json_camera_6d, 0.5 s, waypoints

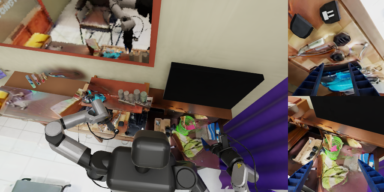R 430 272 1038, -23 -38 89, 96 -21 16, 102. L -285 186 1216, -7 37 93, -77 57 -29, 54. Camera 1368, 2 -50 -86
{"right": {"position": [0.430, 0.272, 1.038], "rotation": [-0.127, -0.900, -0.417, 0.965, -0.210, 0.160], "gripper": 0.102}, "left": {"position": [-0.285, 0.186, 1.216], "rotation": [0.636, 0.732, -0.245, -0.768, 0.571, -0.289], "gripper": 0.054}}

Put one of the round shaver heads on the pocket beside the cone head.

{"right": {"position": [0.430, 0.272, 1.038], "rotation": [-0.127, -0.900, -0.417, 0.965, -0.210, 0.160], "gripper": 0.102}, "left": {"position": [-0.293, 0.201, 1.257], "rotation": [0.629, 0.737, -0.248, -0.775, 0.564, -0.285], "gripper": 0.055}}
